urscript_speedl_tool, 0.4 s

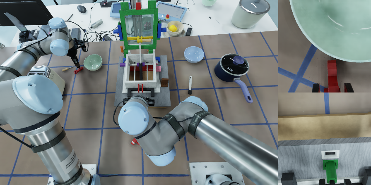R -30 585 231, 1 86 51, -100 -1 4, 24. L -481 732 562, -15 99 -8, 50 0 -87, 31. Camera 795, -5 91 41, 100 6 0

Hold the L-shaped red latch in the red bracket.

speedl(in_tool([-0.015, 0.031, -0.080, -0.40, -0.02, 1.07]), a=5) # right
rq_move(188) # right
speedl(in_tool([0.000, 0.001, 0.002, 0.00, 0.00, 0.00]), a=5) # left
rq_move(167) # left
